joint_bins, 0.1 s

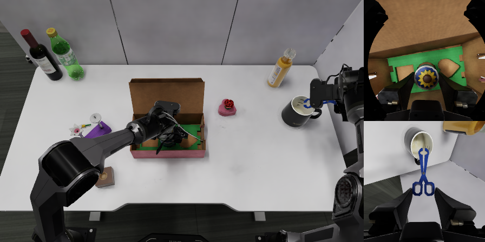R joints -12 97 -84 -27 57 -86, 394 -478 232, 35 -43 -83, 91 -5 40, 51. L joints -43 116 -78 13 44 -42, 342 40 55, 25 -4 -97, -15 -99 0, 58. Camera -7 -13 853, 45 1 -89, 2 -100 0

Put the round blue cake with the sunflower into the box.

129 131 134 125 122 134 128 128 129 129 128 126 128 135
